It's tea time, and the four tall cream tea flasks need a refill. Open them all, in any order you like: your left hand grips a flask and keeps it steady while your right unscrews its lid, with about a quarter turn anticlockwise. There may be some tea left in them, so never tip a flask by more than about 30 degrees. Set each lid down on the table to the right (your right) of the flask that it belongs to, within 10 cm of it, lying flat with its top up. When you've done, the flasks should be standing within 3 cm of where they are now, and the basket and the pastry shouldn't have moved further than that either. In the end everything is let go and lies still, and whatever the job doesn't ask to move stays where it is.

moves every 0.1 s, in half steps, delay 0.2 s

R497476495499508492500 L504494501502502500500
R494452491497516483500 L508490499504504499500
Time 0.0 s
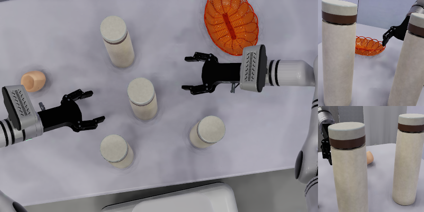C581 R515775316412547510511499599064e577723256 L463775295582546534545485412065e429723229

R484424477495524473500 L514484499505508497500
R485406471492530464500 L518480499507510497500
R479392470493532462500e499494516 L520472502511512498500
R479394472489532459500e506464578 L522468500511514498500
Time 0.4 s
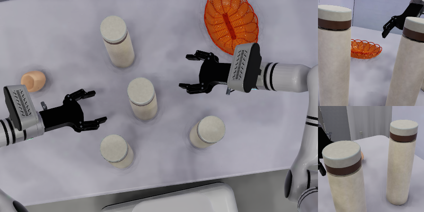C581 R514762314423561520526502596064e573727250 L465773295583545532542487410065e429723230

R469406470489532459500 L524468500511514496500
R455416469490532464500 L522470500511514496500
R435438453489534472500 L518476499509512498500
R422454439490536476500e434378606 L514478501508510499500
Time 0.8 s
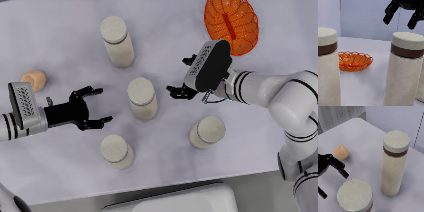C581 R509743307449581528553503585064e567720263 L470767295587540528533493406065e429722232

R440472448495526481500 L510484500506506499500
R458478462497520485500e447412547 L508488499504504499500
R477486480499508494500 L504494499
R492492499 L504496499
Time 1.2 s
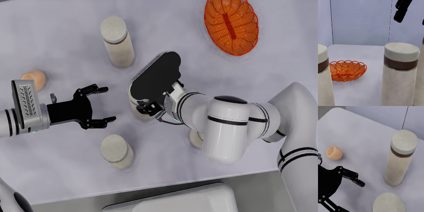C581 R496736296469590530573502568064e553702280 L472763294589538524528497404065e429721234

hold
hold
hold
hold
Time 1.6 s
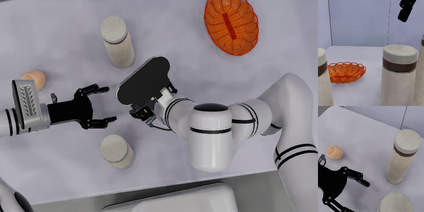C581 R494734294471591531574500567064e550697282 L472762294589538524527497404065e430721234

R497512506 L521502506
R494526511 L543502510
R489542516 L566504514
R485552517e533502506 L578502519
R487550514e533494508 L568502517
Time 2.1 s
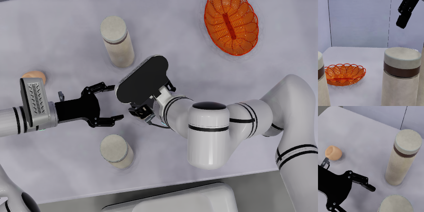C581 R493738296471590532574500567064e552699282 L478763296589538524527497404065e433723234

R491540517 L553500512
R492530513 L531502508
R492524509 L521500506e497502495
R495516503 L509500504500502500460e487500494
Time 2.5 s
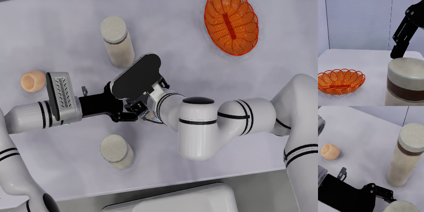C581 R490747299471590532574500567064e557700282 L490763299590537524527497404065e441725234

R498510502e503492505 L497500504502500500460
R498504500e503490507 L493502503502498500460
L495502503500498500460
L498502502500500502460
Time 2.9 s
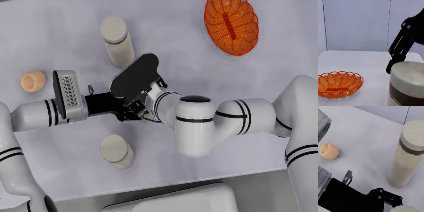C581 R490750300471590531574500567064e558701282 L493763299590537523526497403062e441725233

hold
hold
hold
hold
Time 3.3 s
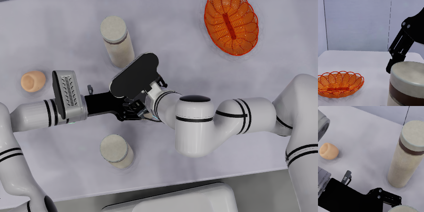C581 R489750300471590531574500567064e558700282 L492763299590537523526497404062e441725233

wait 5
R500500498500500500494
R501500494500500500494
R501500494500490498487
R500502498500482498487
R500502498500468500487
R502502498498456500494
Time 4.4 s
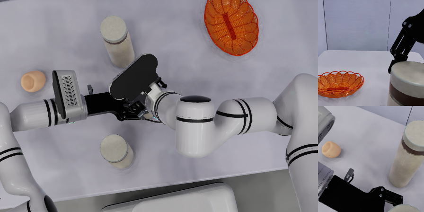C581 R489750300470590530571500570059e559700282 L492763299590537523526497403062e440725233

R503502496498452500494
R505502497498450500494
R505502497498448500504
R505502497498448500500
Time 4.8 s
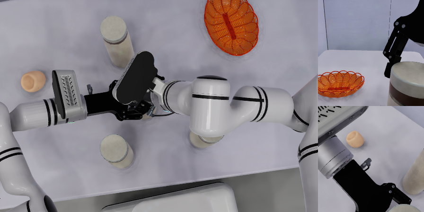C581 R489750299463591521548499588059e566698283 L492763299590538523526497404062e440725233

R504502499498450500500
R504502499496450499500
R506500499496450499500
R506500499498448500500
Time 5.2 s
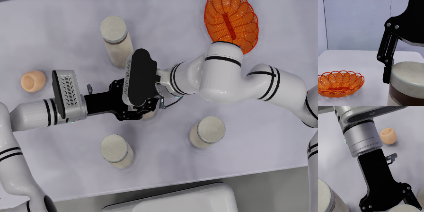C581 R489750299457590503504499600059e571695285 L492763299590538523526497404062e440725233

R506502499500448498500
R506502499500450498500
R506502499498450498500
R506500499499448496500
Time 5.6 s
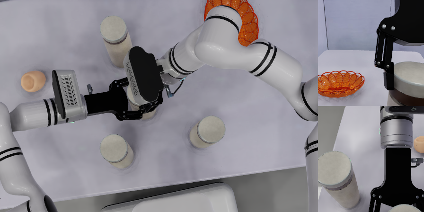C581 R489750298459590485465499594059e567690287 L492763299590538523526497404062e440725233

R506498499501460496500
R506496501501472496500
R504482501500484498500
R504466501
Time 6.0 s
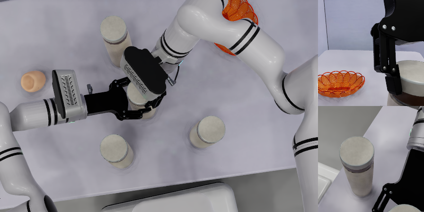C581 R489749298466590473436500577059e558684289 L492763299590538523526497404062e440725233

R504458503
R504460503
R504478503
R502492500
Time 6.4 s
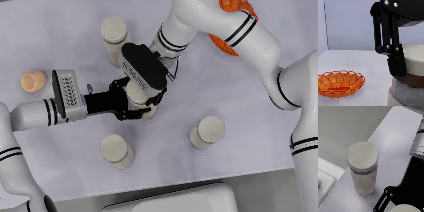C581 R489743298468590471433500574059e555680289 L492763299590538523526497404062e440725233

hold
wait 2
R523490510500510500500
R545482523500518500500
R572486538500528500500 L500500500500500500514
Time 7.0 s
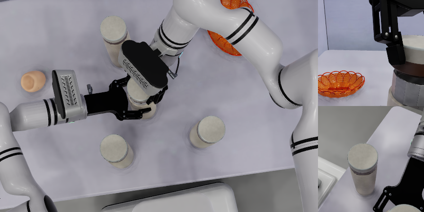C581 R490740298468591472434500575059e557678290 L492763299590538523526497404062e440725233

R584492542500536500500
R573522536500536498500 L498500498
R553548524500534498500 L498494500e483500491
R530586512500536500500 L486494497e473498491
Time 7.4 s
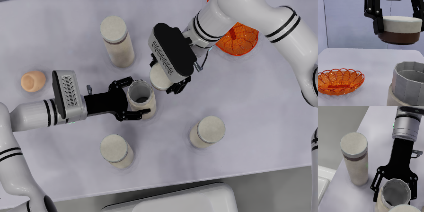C581 R503738305463591479451500587059e570681289 L492764299589539523526497404063e440725233

R521616506500540500500 L472494499
R511630494498540502500 L460494497
R504632491500540502500 L455492492
R500632488500540502500 L452492493
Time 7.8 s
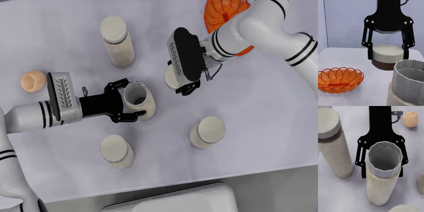C581 R509756308459591490477500597059e581694283 L488764298590538523526497403063e436725232

R499630486500540502500 L458492494
R498616489500532500500 L474492497
R498604489500522500500 L486492501
R497574495500512502500e481542462 L495492503
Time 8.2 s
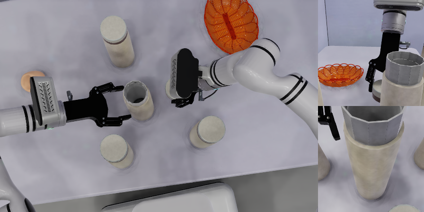C581 R510782306458591503506500600059e585710271 L480764295589538523526497403063e431723231

R499554494e482528474 L497492506
R494532499 L499492506e489498496
R496524497 L499492506e489498496
R496512499500500500514 L497492506
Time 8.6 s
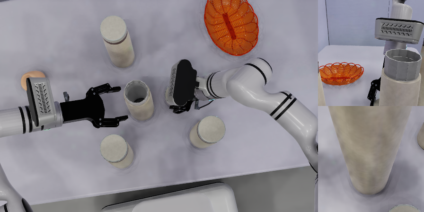C581 R510796306458591506513500599059e582717264 L479764295589539523526497404063e430723231

R498504498500500500505 L499492504
L501492504
L501494504
L501494504
